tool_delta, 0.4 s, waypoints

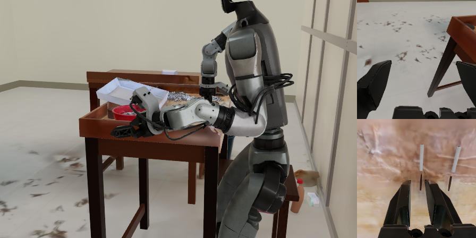R 115 351 1371, 2 100 0, -19 1 -98, 16. L -138 283 917, -84 30 46, 47 -4 88, 82. Camera 367, 0 27 96, 100 -1 0

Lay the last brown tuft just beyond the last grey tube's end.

R495512447499499499534 L500500500500500500501
